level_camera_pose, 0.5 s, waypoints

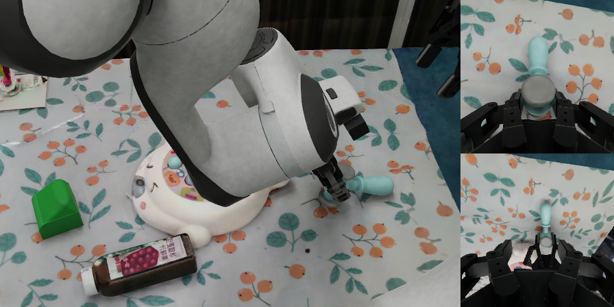R 298 520 627, -38 92 -8, 21 0 -98, 60. L 169 694 566, 44 89 9, 27 -4 -96, 35. Camera 746, 0 74 67, 100 0 0
R574630407462592492521500402060 L542674391544589509527496404035

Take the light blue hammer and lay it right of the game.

R574630407461591490524500403060 L543676391545589509527497404000
